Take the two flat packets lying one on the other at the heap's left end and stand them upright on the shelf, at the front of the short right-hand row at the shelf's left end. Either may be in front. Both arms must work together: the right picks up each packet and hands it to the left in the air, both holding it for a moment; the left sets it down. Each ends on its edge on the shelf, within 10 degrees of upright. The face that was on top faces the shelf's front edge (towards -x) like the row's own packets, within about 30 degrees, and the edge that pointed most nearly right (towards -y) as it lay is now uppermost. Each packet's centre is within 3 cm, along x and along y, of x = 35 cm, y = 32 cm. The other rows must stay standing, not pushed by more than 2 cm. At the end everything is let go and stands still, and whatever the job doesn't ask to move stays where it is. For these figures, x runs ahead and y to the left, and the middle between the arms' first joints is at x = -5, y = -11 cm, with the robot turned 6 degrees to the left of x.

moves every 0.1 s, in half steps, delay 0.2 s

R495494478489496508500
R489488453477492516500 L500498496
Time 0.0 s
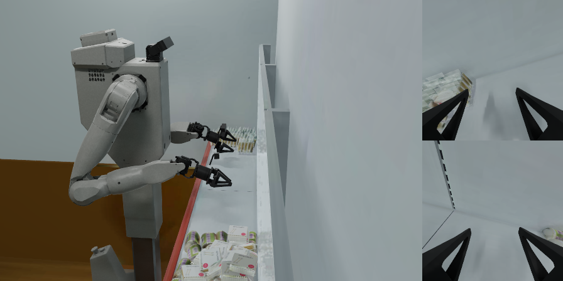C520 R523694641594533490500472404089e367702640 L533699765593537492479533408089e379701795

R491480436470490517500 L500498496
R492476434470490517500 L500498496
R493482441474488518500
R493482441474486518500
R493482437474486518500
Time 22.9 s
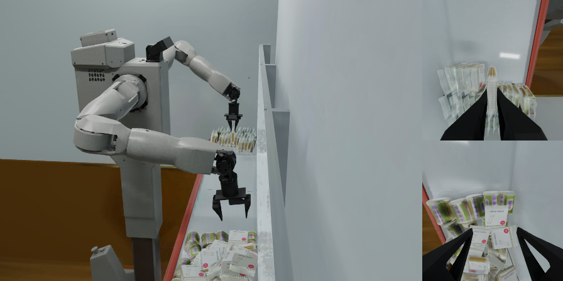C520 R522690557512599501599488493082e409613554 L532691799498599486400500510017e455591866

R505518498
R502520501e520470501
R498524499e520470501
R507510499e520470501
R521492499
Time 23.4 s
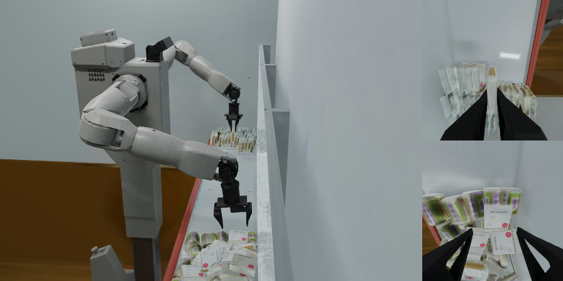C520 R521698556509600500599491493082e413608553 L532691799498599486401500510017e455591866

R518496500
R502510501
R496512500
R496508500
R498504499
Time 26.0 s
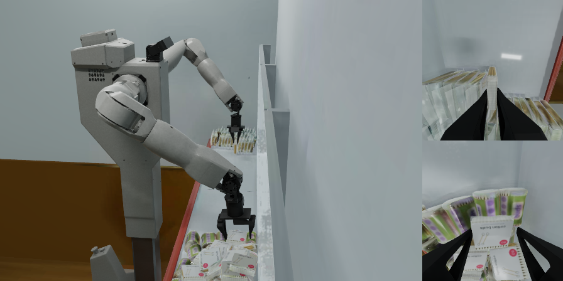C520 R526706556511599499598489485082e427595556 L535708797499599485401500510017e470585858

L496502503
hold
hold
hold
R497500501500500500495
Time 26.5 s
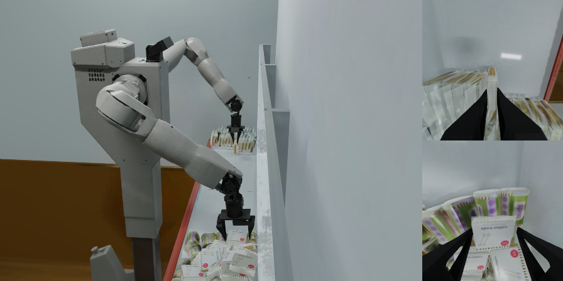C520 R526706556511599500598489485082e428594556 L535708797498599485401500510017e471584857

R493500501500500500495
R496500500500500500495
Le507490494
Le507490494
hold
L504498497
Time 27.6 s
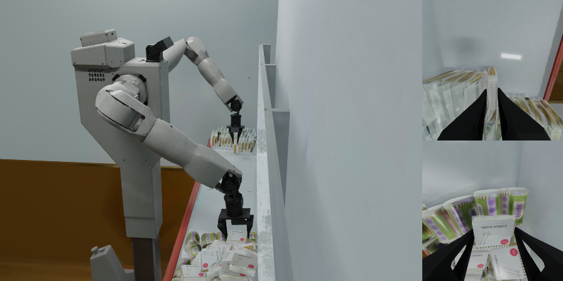C520 R525706556512599499598489485070e427594556 L535708797498599485401500510026e471583857

R500500500500500500492
R500498500500500500492
R500498500500500500495
R500500500500500500495
R495472502500500500506 L501482498
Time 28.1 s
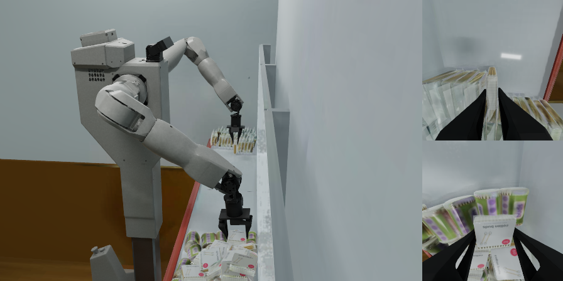C520 R525706556511599499598489485066e426594556 L535708797498599485401500510023e471583857

R492452503 L501464498
R499448506e470490497 L504468500
R506448512503502495500e469496496 L508456497
R502452519505504494500 L503472499e492480498
R500456522505504494500 L501458498e484476501
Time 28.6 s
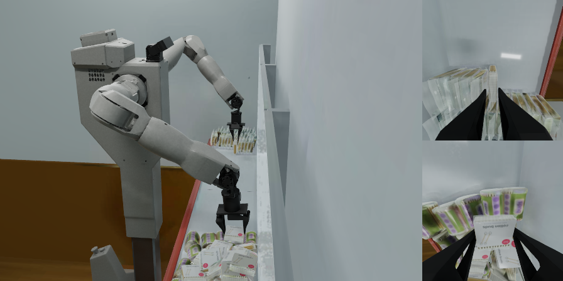C520 R523699557511599500598490485066e421595555 L536702797499599485401500511023e469580857

R499462521507504494500 L503468499
R501470516504502495500 L502482496
R505476522506504492500 L503466495496498498500
R501484525508506493500 L497472496
R502486532511506492500 L499450493495498497500
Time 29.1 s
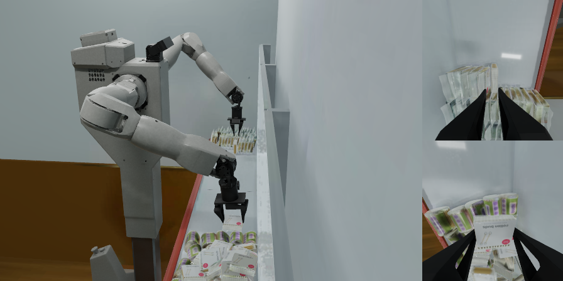C520 R522692561515599503597486482066e414597554 L536696797499599485401500511023e466577858

R505486531511506492500 L503464493495498496500
R504480533511506492500 L502460492
R504478544514508489500 L495468478486496493500
R504478537512508493500 L492480480487496494500
R504472546516510490500 L491482472480494491500
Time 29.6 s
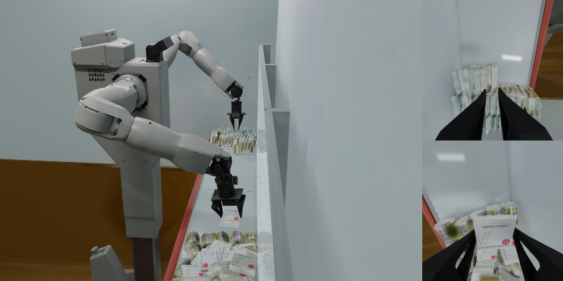C520 R520692570520597513595484474066e409598554 L535687796501598481400503509023e460577861

R508476535511508492500 L494488480486496493500
R499476544512508493500 L492486470480494491500
R502474561519512489500 L491488463477492489500
R498480546514508493500 L490490469482494491500
R504476544515508492500 L493490468480494491500
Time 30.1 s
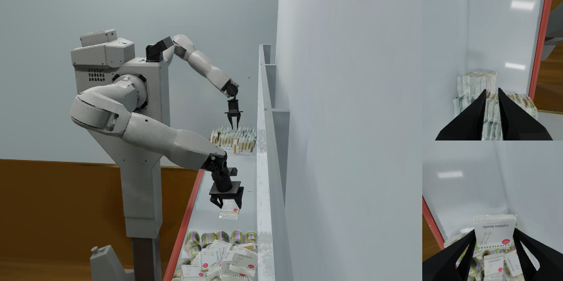C520 R520688582528593524591482464066e407594554 L533685790510594468401511502023e451584866

R503474555520514490500 L494488471480494491500
R499480539514510493500 L496486471482496491500
R500488518 L502488481490500493500
R504486529511506496500 L501486479488498492505
R501488527511506496500 L496492480487496494505
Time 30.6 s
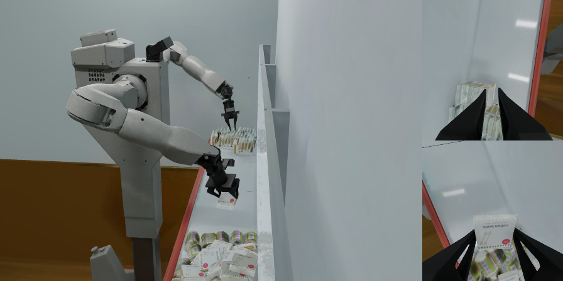C520 R519685593534588533588482455066e404591555 L531684785517588456401517496023e443592870

R499484544515508496500 L492488470482496491500
R499488530511506496500 L499488475486498491500
R501482545517510497500 L494486471482496491500
R500480560522512495500 L494484462477494487500
R501484545517508497500 L489490472484496492500
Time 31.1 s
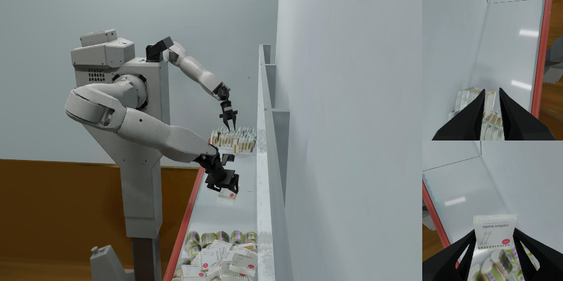C520 R520682601540583540583485447066e403591555 L530682779525581446403523490026e440593871

R500484547517508497500 L491486472484498492500
R503482559522514495500 L495484464477494487500
R500486547517508497500 L493492477484496492500
R499486553519506498500 L487492472483498494505
R506482558523512498500 L490486464477494489505
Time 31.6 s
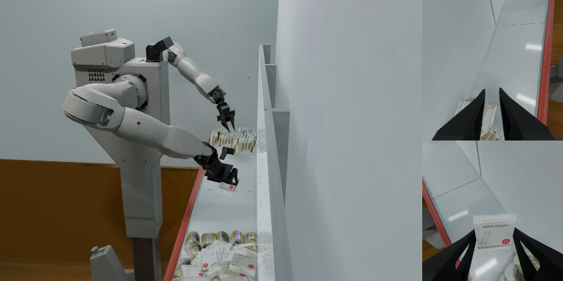C520 R519678615546574549578493438066e402592555 L527681772533569435406528481026e438592871

R503486546519508498500 L492492474484494492500
R498486555521506499500 L486494469484496492500
R502484561524510500500 L491488463477494487500
R505486545518506500500 L487494472483498494500
R501486554520506501500 L486494469483498494500
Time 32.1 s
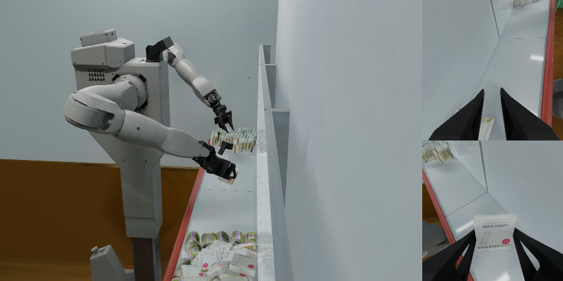C520 R520675626552565556571504430066e402596554 L527678766544553428411533470031e437594872

R504482562526512501500 L490488464477494489500
R504486544518508500500 L489494472484496492500
R502486552520504501500 L484498468483496494500
R504484562525508503500 L486494464477494489500
R505488545519506502500 L489494472483496494500
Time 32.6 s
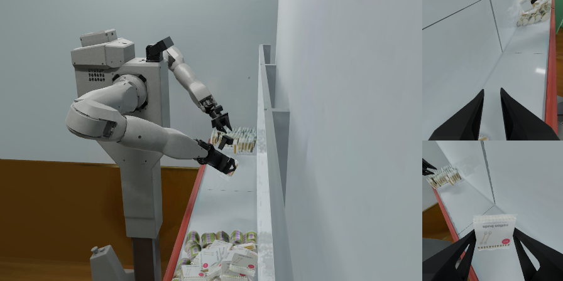C520 R520672639554555563568516428066e403603554 L525677759550539423414535462031e436601872

R503484555521504501500 L482502467482498496506
R507480561525508503500 L486492464477494489506
R509478573531510506500 L485490457471492486500
R505480582534508507500 L477496451469494490500
R507480579532508507500 L480494453469494490500
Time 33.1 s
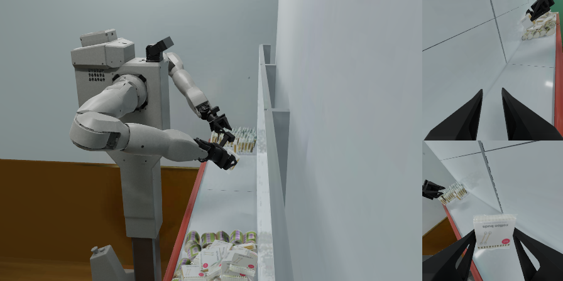C520 R522668652558543569561533428066e406616554 L522674752557519420420535451036e434613872

R508480577532506507500 L483492456469492490500
R510480578533506509500 L481492456472492489500
R510480576533506509500 L481492456472492489500
R510476576533504509500 L483492456470492488505
R510476576532504511500 L485492457470492488505
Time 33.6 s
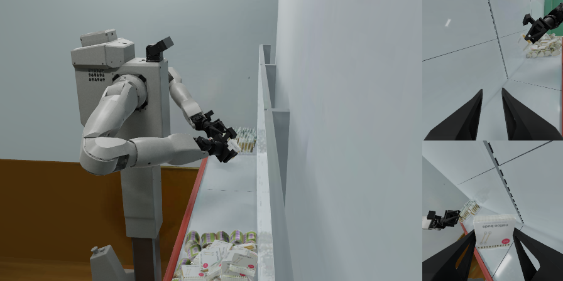C520 R525664671561528574553556436066e411638559 L518672741563493423428531438036e430635869

R513476575531502510500 L487494458470492488500
R512476577531502510500 L487494458470492488500
R513478575532502511500 L485492457470492488500
R514476573532502511500 L485492457469492490500
R510484545521500508500 L491496473478494494500
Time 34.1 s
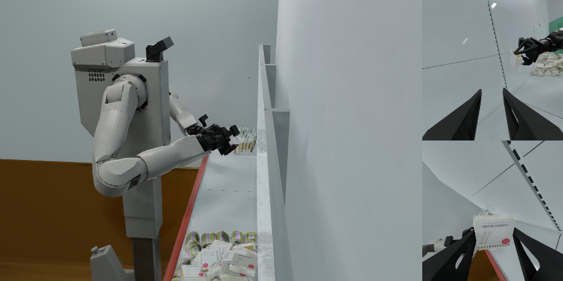C520 R527659687561515578545573450066e417658567 L515670733565470430435524428040e425657860

R511484538517500506500 L496494471481494493505
R513488537518500509500 L499490469482494491505e495562451
R513484542520500509500 L503488466481494493500e494564446
R506490529513500506500 L503488475489498495500
R506492520509500504500 L510484487495500497500
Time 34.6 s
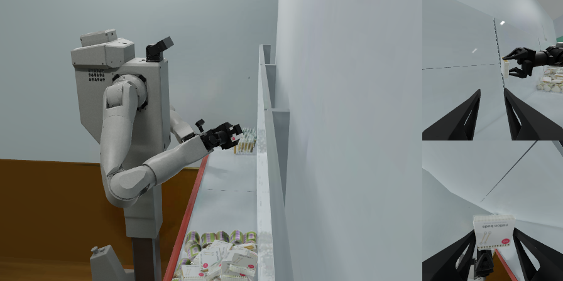C520 R530656700560505580538586466066e423673578 L512669724566454441440514421044e421675849

R507494519509500504500 L514486489
R508492520509502504500 L517488488
R507492519509500504500 L512490488
R503494517509500504500 L511492490498498499500
R505494513507500503500 L511492490
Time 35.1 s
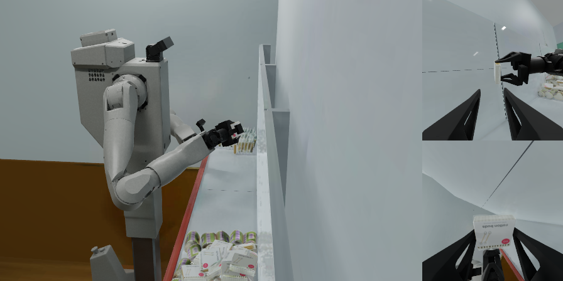C520 R531654705560502580535589471066e426679584 L515665721565450443440513421044e422680844

R504496515507500503500 L511492490
R505496513507500503500 L509492491
R505498509 L505496494
R503498504 L504500495
L502500496
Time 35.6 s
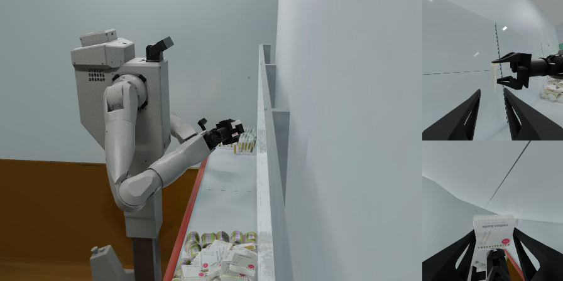C520 R532653708560499580533591476066e427682587 L517663720566450444441513420044e423683841

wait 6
L513490486499500497500
L526478473500498496500
L534468470
L532466471
L530472474499500497495
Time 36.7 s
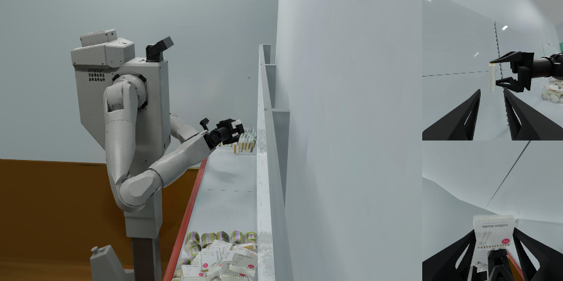C520 R532653708560499580533591476066e427683588 L521660715565449444442514420044e426686838

L530476474500498500495
L522480482500498500492
L513484486498500499495
L507494494498500499495
L505500498
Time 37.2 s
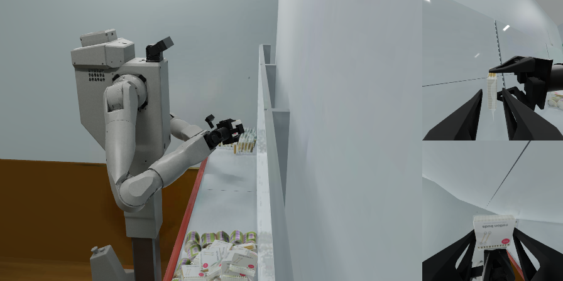C520 R532653708560499580533591477066e427683588 L527655710565448445443514419034e432690832

L502500501500500500492
L500500500500500500492
L500500500500500500492
L500500500500500500492
L500500500500500500492
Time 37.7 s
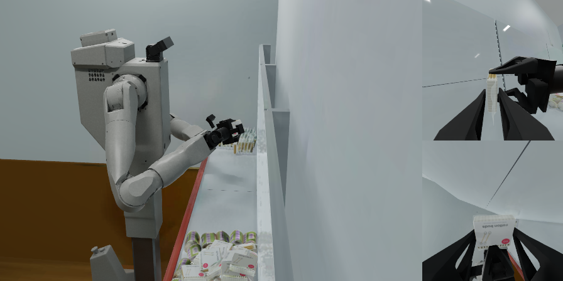C520 R532653708560499580533591477066e427683588 L527655710566448445443513419023e433691831

L500500500500500500492
L500500500500500500493
L500500500500500500495
L500500500500500500495
L500500500500500500506
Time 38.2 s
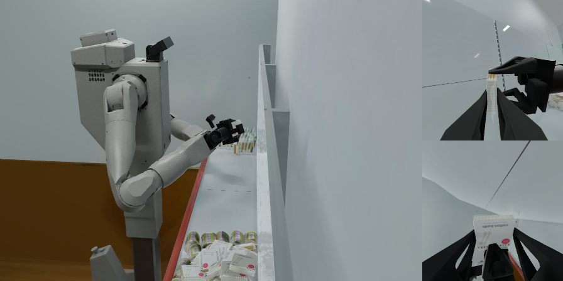C520 R532653708560499580533591477066e427683588 L527655710565448445443514419017e433691831

hold
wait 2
R500500500500500500518
R498500499500500500518
R484500482500500500512 L509506528504500502500
R472500462 L517512557509500504500
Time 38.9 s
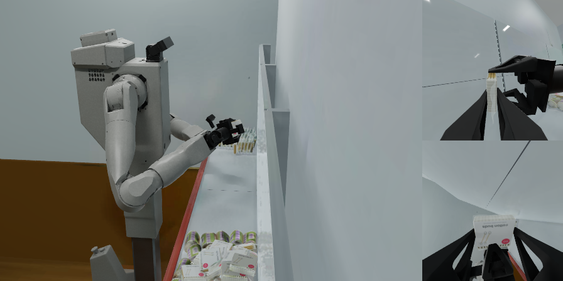C520 R532653708560499580533591477081e426682587 L527655710565448445443514419017e433690832

R476506466 L515510552510500502500
R472512465 L504512546516500508500e488454554
R464506459 L495514539522500515500e485444559
R458508449 L492522545529500518500
R459514447 L497522554534502516500
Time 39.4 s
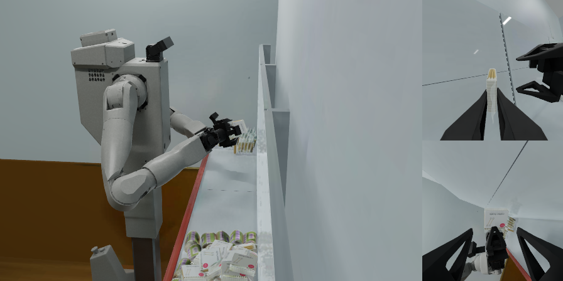C520 R526652700561497580534591478082e419675580 L530658720569459440441518421017e432679843

R458512449 L497518554533502515500
R458510449e442434455 L494516550533504515500
R473512469e461462475 L494520550534504516500
R485516490 L495522548532504517500
R492508503 L496512536523502511500
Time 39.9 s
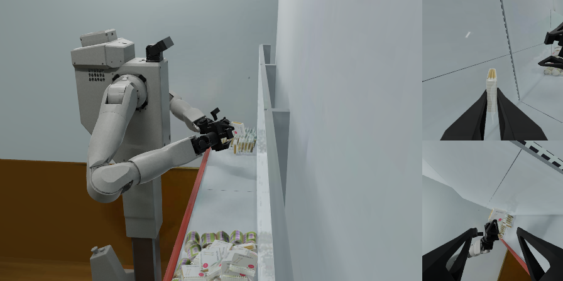C520 R519653688561498579533591476082e409663570 L531662731572483433438528427017e432661858

R496500503 L496512536523504511500
L495516539526504515500
L494518546529504514500
L497510534521504508500
L497512534522506510500
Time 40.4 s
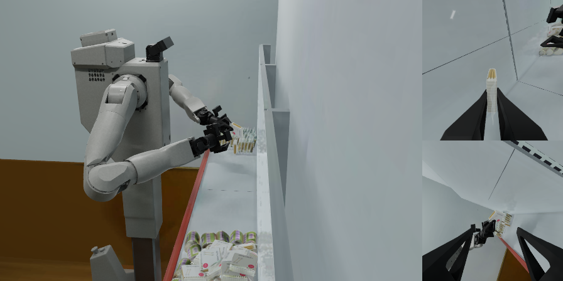C520 R518654687562499579532591476082e406662569 L530666742571510430432536437017e434637868

L495516539526506515500
L496516551533506515500
L499514553533508515500
Re493510506 L498514550533508515500
Re492512507 L502512552531508515500
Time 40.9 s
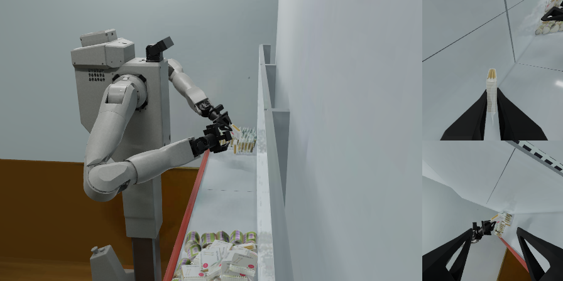C520 R518654687561499579532591476082e406662569 L529671752563535431423539449017e436614872

L502512552531508515500
L503514555531508515500e510418494
L504514553528508516500e511426492
L498522555529508518500
L496528556531508519500
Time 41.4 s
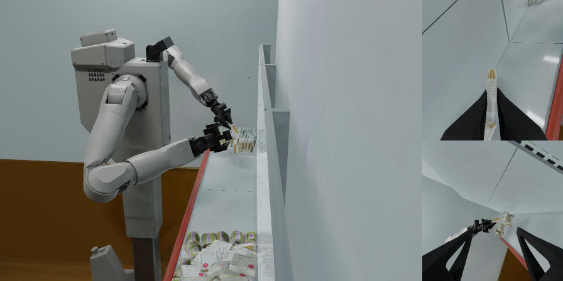C520 R518654688561498579533592477082e406663570 L530673763552559438415540467017e437596871

L497520552529510518500
L500516551527512517500
L500520555527512517500
L499522553527510517500
L497522552528510520500
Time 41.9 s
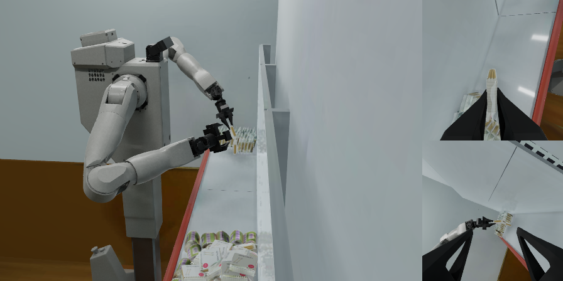C520 R517654688561499579533592477082e406664570 L528678775534580451406530484017e441584869

Re495510506 L497524552528512520500
Re494510508 L497524554526512519500e532474484
L494526555525512521500e535472481
L495522553525512523500
L497524554525514521500
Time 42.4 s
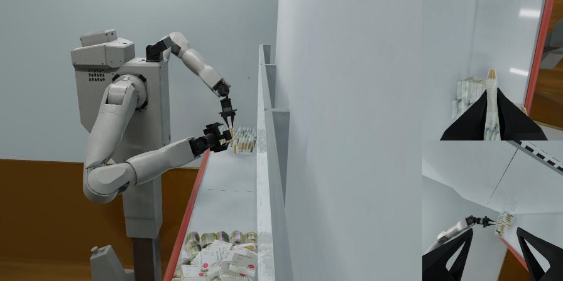C520 R518654688561498579533592477082e405665571 L528683788515594469401515500017e448577865

L496536545523512517500
L496542531515508514500
L492544521510506511500
L491530514506504507500
L496524505
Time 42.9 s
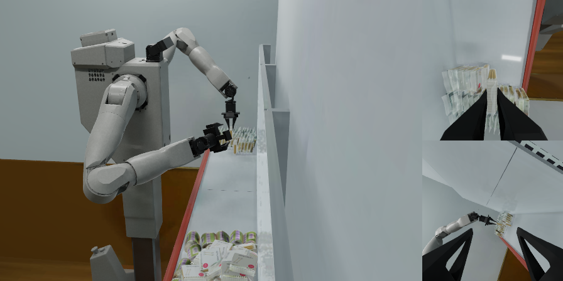C520 R517654688561499579533592477082e405665571 L528690798500599484400502509017e458571860

L499520497
L501518498
L497520501
Re495510506 L498518499
Re494510508 L500518500e505518504
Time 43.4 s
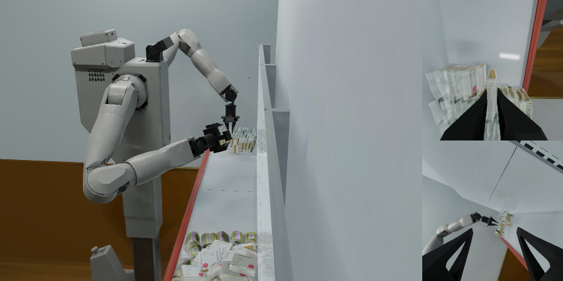C520 R517654688561499579533592477082e405665571 L527695798498599485400500509017e461573859

L501518498e505518504
L498516499
L496510500
hold
hold
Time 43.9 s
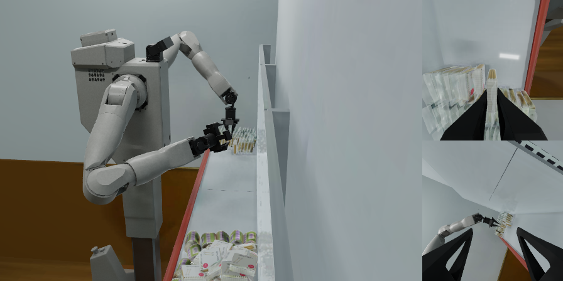C520 R518654688561498579533592477082e405666572 L527698798498599485400499510017e463576859

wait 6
L503520499
L505538498
L499550502
L491548505
L492536503
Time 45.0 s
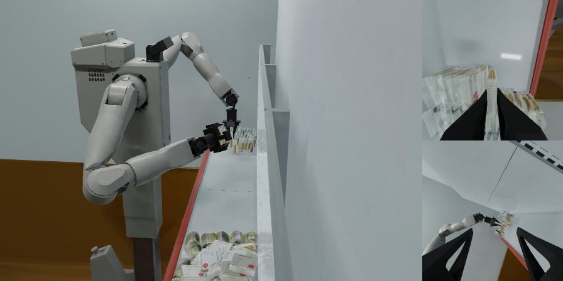C520 R517654688561499579533592477082e404666572 L529703797500599485400501510017e465578859

L498526499
L498514499
L500504500
L500500500500500500514
L500500500500500500506
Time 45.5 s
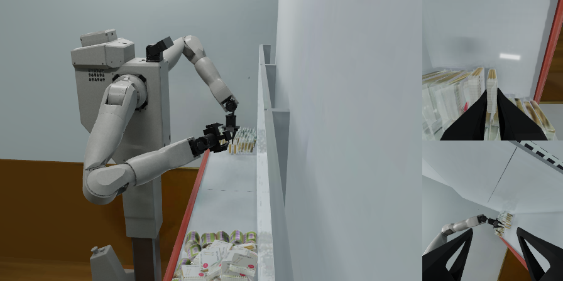C520 R517654688561499579533592477082e404666572 L528709798498599485400500509017e468581858

hold
hold
hold
hold
hold
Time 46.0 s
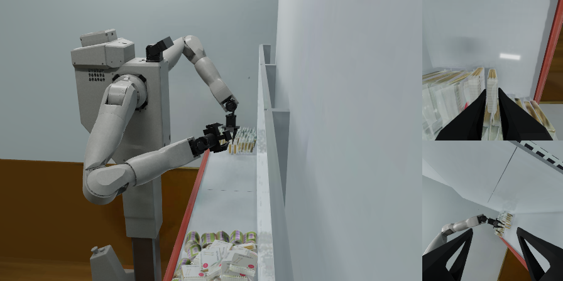C520 R517654688561499579533592477082e404666572 L528709798498599485400500510023e467580858

L500482500
L500464500
L505440498
L507428494
L509422495499500497513
L505446498498500499513
L504444497500500500508
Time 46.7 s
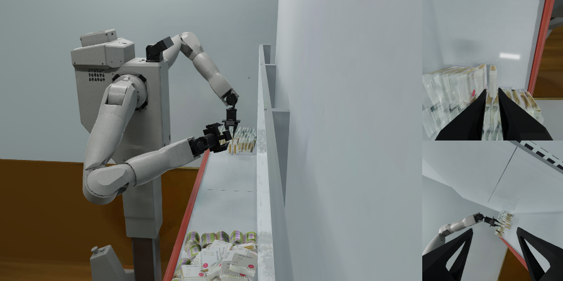C520 R517654688561499579533592477082e404666572 L529696798499599485401500511028e463576859

L499460497
L496478498e486498507
L503492499e493506506
hold
L496502498
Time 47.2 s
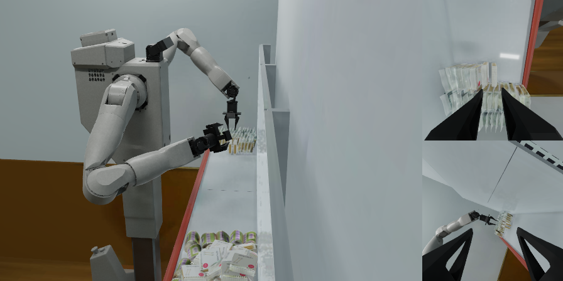C520 R517654688561499579533592477082e404666572 L530688798499599485401501511035e459572860

L496502498
L496502500
L496502500
hold
hold
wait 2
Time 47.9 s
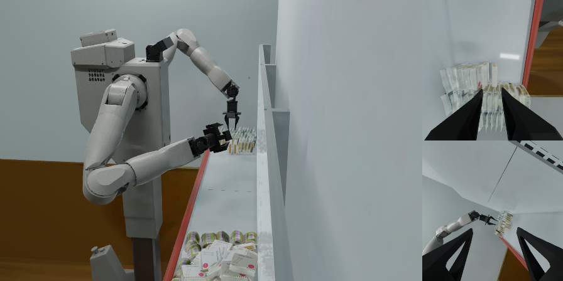C520 R517654688561499579533592477082e404666572 L530688798499599485401500510035e459572860

hold
hold
hold
hold
hold
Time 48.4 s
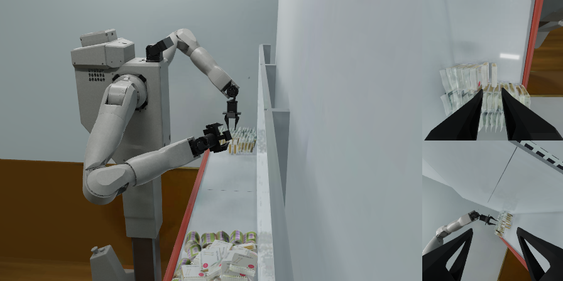C520 R517654688561499579533592477082e404666572 L530688798499599485401500510035e459572860

hold
hold
hold
hold
hold
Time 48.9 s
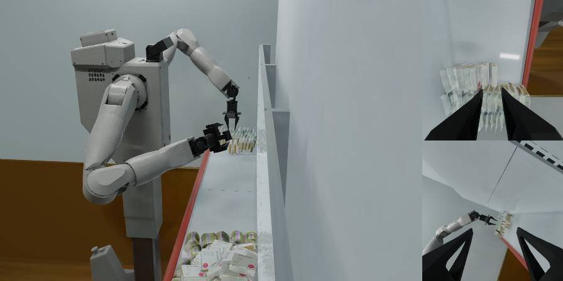C520 R517654688561499579533592477082e404666572 L530688798499599485401500510035e458572860

done
